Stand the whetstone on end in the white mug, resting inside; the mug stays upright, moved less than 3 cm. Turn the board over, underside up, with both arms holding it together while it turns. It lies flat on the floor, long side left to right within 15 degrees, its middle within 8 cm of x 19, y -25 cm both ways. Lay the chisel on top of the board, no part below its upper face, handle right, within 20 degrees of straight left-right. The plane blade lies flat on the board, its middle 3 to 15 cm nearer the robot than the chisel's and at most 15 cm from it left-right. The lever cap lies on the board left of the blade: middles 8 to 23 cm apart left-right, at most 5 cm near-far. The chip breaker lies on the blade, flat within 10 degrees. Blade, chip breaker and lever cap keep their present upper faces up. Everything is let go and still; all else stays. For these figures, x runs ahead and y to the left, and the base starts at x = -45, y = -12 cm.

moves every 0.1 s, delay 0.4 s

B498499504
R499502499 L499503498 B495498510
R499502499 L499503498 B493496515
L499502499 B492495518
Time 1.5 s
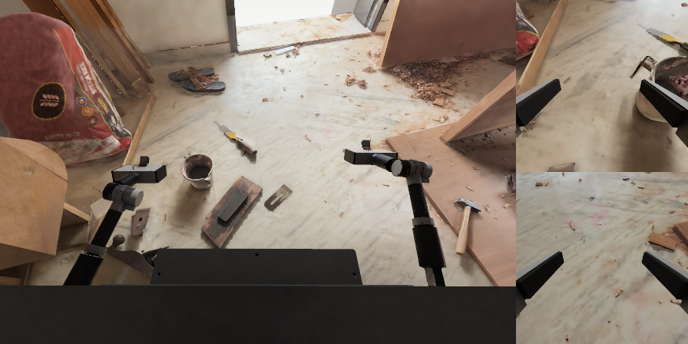C559 R600692388499570571600502500082e607649246 L393698374499568574600500500082e389651229 E500560

B491494519
B491495520
B491495520
B491495520
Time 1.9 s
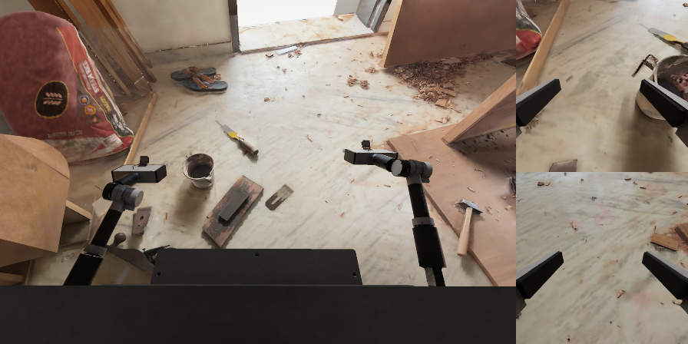C559 R599692388499570571600502500082e607649246 L393697374499567574600500501082e389651229 E500560

B491494520
B491494520
B491494520
B491494520
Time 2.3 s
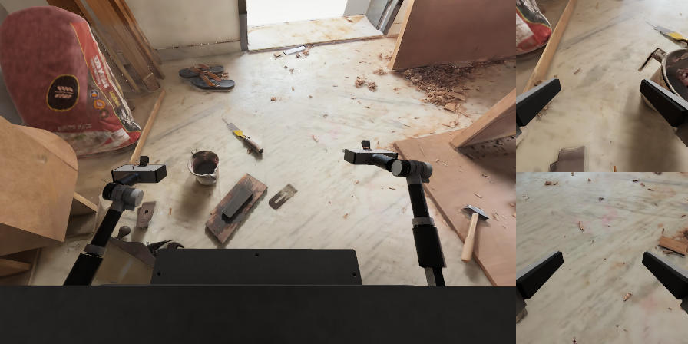C559 R603689391498570571600502501082e611647249 L396695375499567574600500502082e394649230 E500560

B491495520
B491495520
B491495521
B491494520
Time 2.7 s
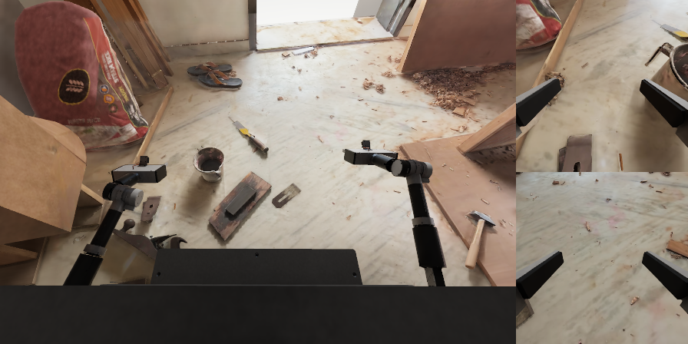C560 R603691388498570571600502501082e610649245 L396697373499567574600500501082e393651228 E500560

B491494520
B491494520
B490495520
B490495520
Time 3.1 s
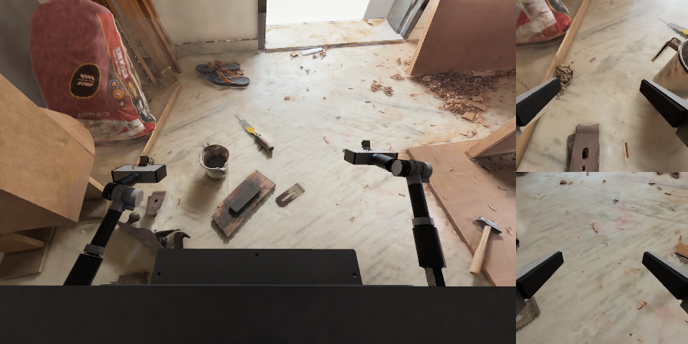C559 R606692394498570571600502501082e614650252 L400698379499567574600500501082e397652234 E500560

B490495520
B491494520
B491494520
B491494521
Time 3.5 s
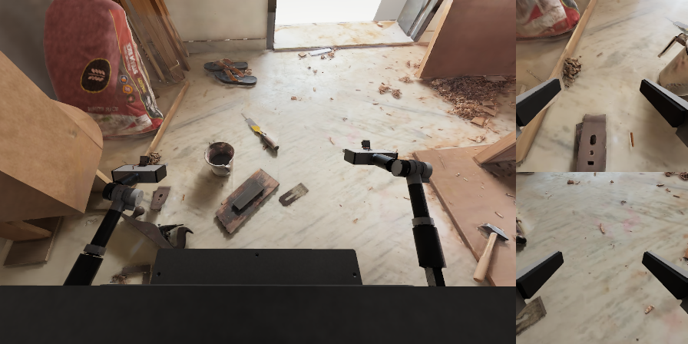C559 R606692394498570571600502501082e614650252 L400698379499567574600500501082e397652234 E500560

B491495521
B493496515
B495497509
hold
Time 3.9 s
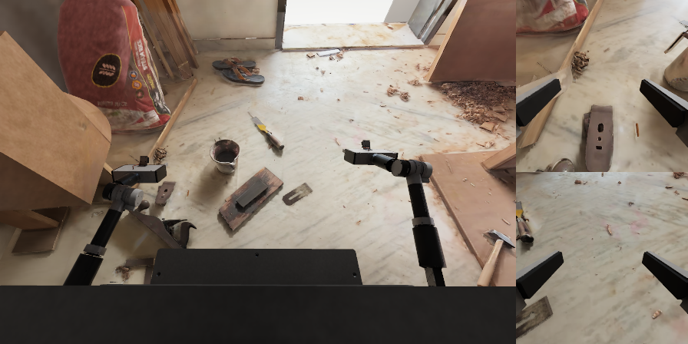C559 R606694393498570571600502501082e615651251 L400700377499567574600500502082e398653232 E500560

hold
hold
hold
L511504502499502499500e501500503
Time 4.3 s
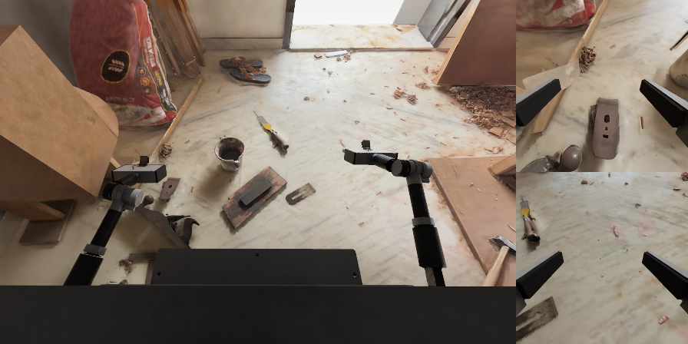C559 R600690392498570571600502501082e609648250 L394696377499567574600500501082e391650232 E500560

L541512506497507498500e502500513
L576520509495514497500e504500525
L606526506492521497500e507499536
L621528497490526499500e509497544
L624527487491528501500e510494548
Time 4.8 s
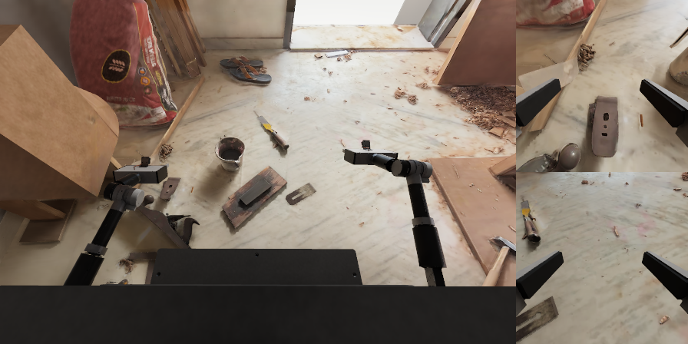C559 R600690392498570571600502501082e609648250 L398698377501569572600500499082e392650234 E500560

L613527476491528504500e511491548
L595528468491528507500e512489548
L571526468493525509500e511487543
L548524471495521510500e510487536
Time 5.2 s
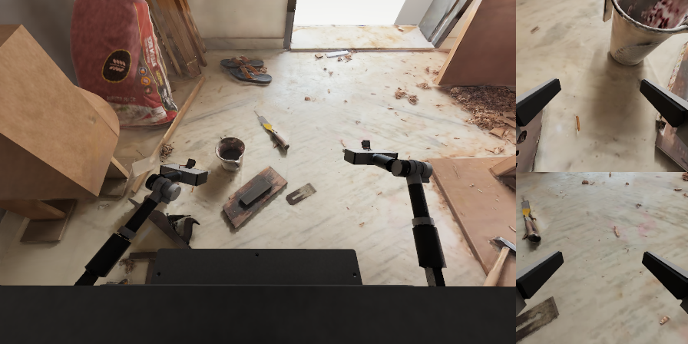C559 R601690392498570571600502501082e609648250 L444710377525577558594494467082e395649249 E500560

L529518478497516509500e507489527
L514510488499509505500e504493516
L504503497500503502500e501498505
hold
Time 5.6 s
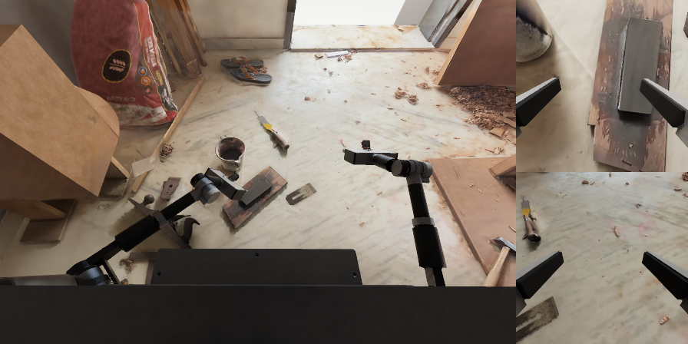C559 R601690392498570571600502501082e609648250 L481723363535587535575497434082e399644267 E500560

hold
hold
hold
B498495500
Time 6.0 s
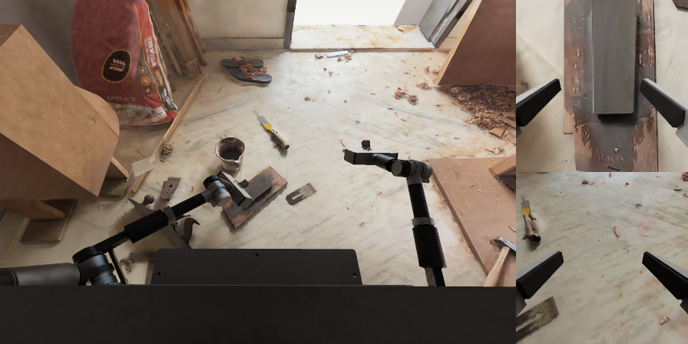C559 R601690392498570571600502501082e609648250 L487727358533590529567500426082e401642274 E500560

B497491501
B496487501
B495484501
B495483501
B494483501
B494483501
B496487501
